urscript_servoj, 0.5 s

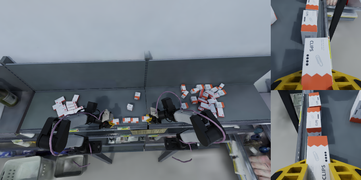R joints 22 76 17 2 -52 -50, 165 -103 41, 2 85 -52, 100 -3 -1, 19. L joints -14 76 18 -13 55 61, 150 131 32, -3 -84 -55, -100 -3 9, 19. Camera -178 -18 953, 54 -1 -84, -4 -100 -1
servoj([0.3865, 1.3342, 0.2996, 0.0329, -0.8995, -0.8702]) # right
rq_move(205) # right
servoj([-0.2519, 1.3318, 0.3102, -0.2274, 0.9573, 1.0728]) # left
rq_move(205) # left

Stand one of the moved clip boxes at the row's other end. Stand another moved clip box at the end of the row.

servoj([0.4012, 1.3503, 0.3030, 0.0771, -0.9322, -0.8616]) # right
rq_move(255) # right
servoj([-0.2536, 1.3177, 0.3166, -0.1373, 1.0017, 1.0628]) # left
rq_move(255) # left
